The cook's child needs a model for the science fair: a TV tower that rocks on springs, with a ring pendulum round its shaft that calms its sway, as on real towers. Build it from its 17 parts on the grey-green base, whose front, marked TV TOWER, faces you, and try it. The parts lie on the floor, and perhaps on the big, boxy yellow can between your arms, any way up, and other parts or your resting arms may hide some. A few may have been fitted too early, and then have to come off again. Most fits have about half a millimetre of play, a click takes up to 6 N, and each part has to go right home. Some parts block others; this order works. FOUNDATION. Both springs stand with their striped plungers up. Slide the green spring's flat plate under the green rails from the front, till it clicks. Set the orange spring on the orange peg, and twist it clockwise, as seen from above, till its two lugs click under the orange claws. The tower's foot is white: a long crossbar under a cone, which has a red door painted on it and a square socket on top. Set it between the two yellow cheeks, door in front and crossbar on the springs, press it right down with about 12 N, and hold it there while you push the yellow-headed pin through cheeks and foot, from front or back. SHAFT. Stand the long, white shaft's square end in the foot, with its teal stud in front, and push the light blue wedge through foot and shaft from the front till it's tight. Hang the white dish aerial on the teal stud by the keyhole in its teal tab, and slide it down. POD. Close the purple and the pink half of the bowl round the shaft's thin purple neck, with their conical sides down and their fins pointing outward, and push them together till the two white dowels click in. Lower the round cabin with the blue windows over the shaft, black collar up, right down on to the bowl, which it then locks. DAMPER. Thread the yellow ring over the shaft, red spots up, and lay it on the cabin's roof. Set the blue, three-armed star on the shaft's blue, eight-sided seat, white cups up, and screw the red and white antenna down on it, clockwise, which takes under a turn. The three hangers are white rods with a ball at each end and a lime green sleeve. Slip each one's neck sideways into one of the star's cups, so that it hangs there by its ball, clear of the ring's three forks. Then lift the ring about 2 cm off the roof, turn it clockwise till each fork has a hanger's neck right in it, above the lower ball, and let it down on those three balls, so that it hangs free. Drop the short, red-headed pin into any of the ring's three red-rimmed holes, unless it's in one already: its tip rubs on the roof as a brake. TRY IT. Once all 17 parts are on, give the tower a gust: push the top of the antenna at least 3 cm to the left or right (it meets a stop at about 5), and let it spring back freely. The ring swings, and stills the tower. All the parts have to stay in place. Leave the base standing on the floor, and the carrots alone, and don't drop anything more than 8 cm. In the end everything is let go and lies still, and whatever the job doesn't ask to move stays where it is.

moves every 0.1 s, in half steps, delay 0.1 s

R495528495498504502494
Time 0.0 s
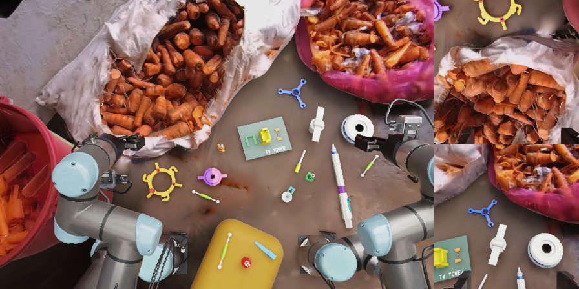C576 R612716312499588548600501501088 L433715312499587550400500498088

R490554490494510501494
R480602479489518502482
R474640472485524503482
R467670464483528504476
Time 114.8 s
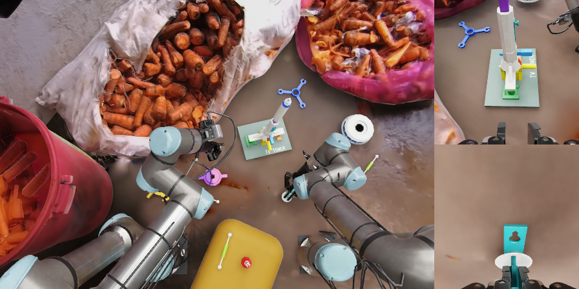C576 R570811274457571445579500438012 L504760320548585522528509404026

R500500498500500500488
R502500498500500500488
hold
R502470500
R501440504502498498490
R491416533530486492490
R482400562560474489490
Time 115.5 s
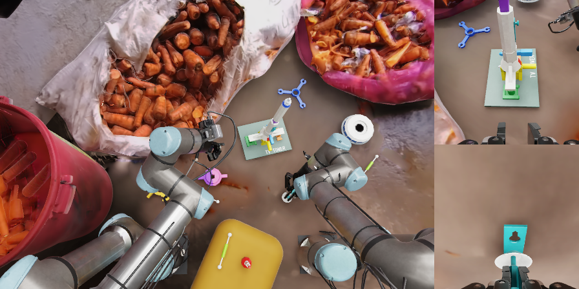C576 R570808274457572445579500439012 L504760320548585522528509404026

R471402594592460482490
R463404617616450477490
R457408636630444476490
R455408646639440474490
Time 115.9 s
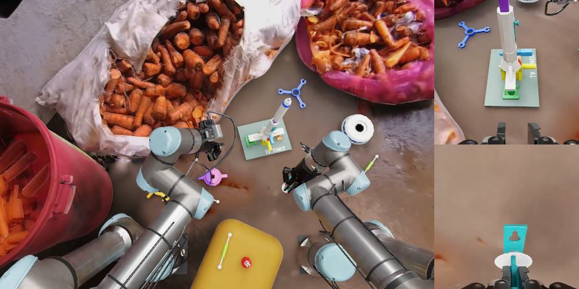C576 R567797285472591470589513457012 L504760320548585522528509404026

R452408649643440475490
R449406653645438475490
R447404652645438475490
R445402652645438475490
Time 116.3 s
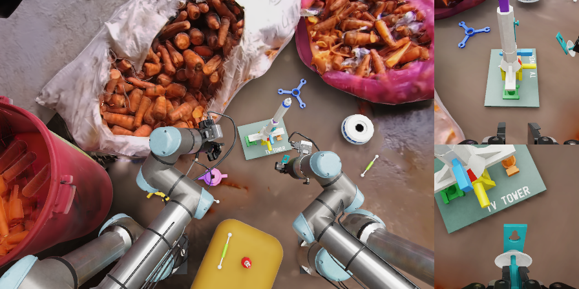C576 R562788303484596522598518493012 L504760320548585522528509404026

R450414638624448479490
R457426628600460484490
R472448590566474488490
R483468558539486492490
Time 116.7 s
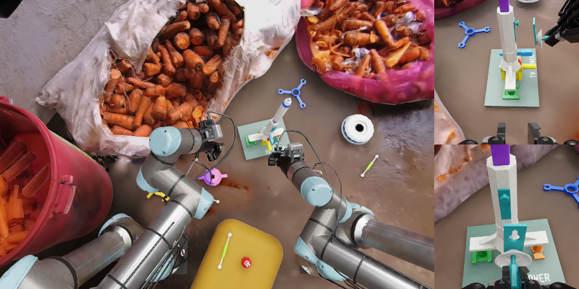C576 R556778320482576563598506521012 L504760320548585522528509404026

R493482531521492497490
R496492516511496498490
R498496508
R499498504
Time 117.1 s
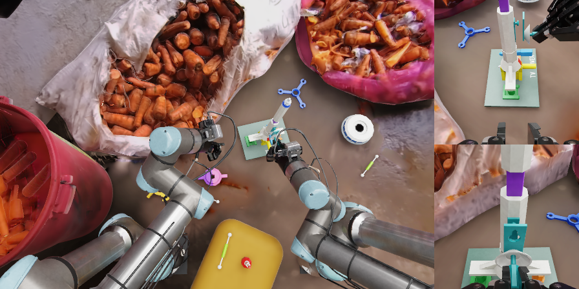C576 R555776323481570568597503524012 L504760320548585522528509404026

hold
hold
hold
hold
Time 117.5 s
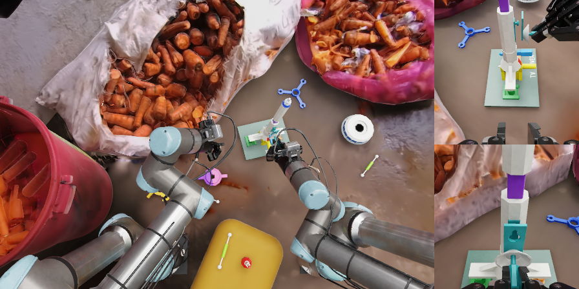C576 R555776324481570569597502525012 L504760320548585522528509404026

R500500502496500499490
R499500506
R498498510
R497498512
R497498514
R497498514
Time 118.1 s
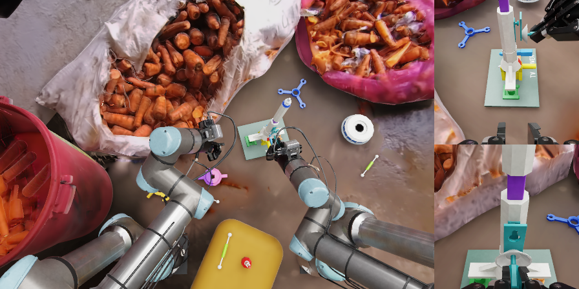C576 R555776325481571568597502525012 L504760320548585522528509404026

R497498514
R497498514
R497498512
R498498508
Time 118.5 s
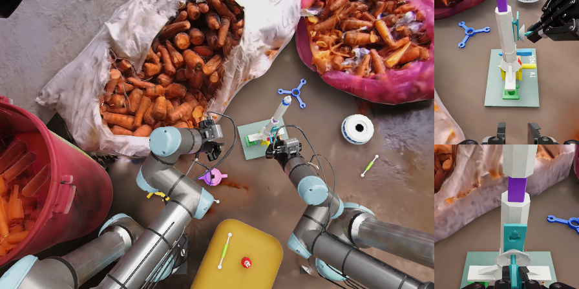C576 R554776326481571568597502525012 L504760320548585522528509404026

R499498506
hold
hold
hold
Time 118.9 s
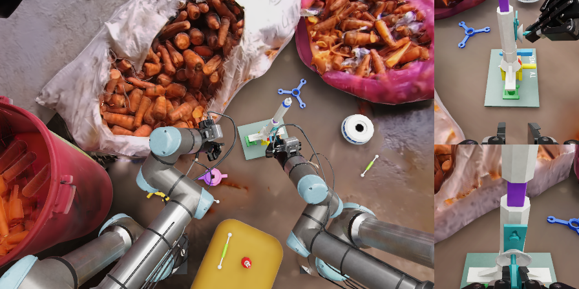C576 R554776327481571568597502525012 L504760320548585522528509404026

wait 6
R500502500494500499490
R500502500488500497490
R500504500488500497490
R500508500490500498490
R500510500494500499490
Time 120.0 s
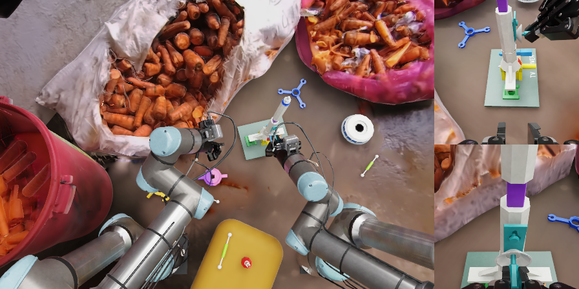C576 R554776327482574565597503524012 L504760320548585522528509404026

R500512498
R500512498
R500512498
R500514498
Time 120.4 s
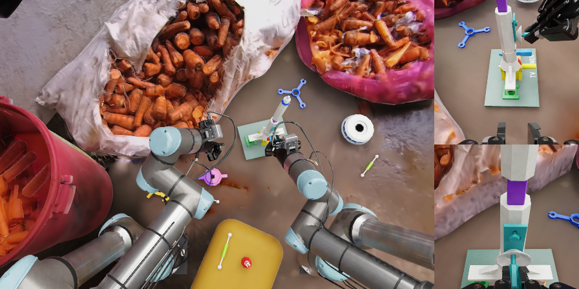C576 R554777327482574564597503524012 L504760320548585522528509404026

R500514498
R500512498
R500510498
R500506498
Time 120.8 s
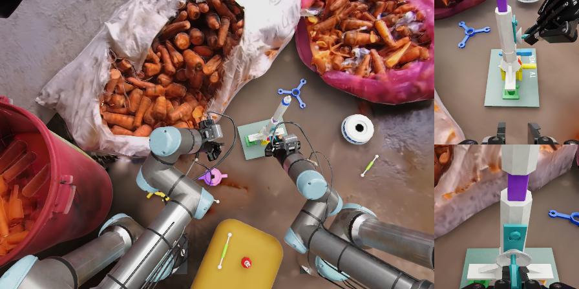C576 R554778327482574564597503524012 L504760320548585522528509404026

R500504498
R500504498
R500504498
R502504498
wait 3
R500502500498500498514
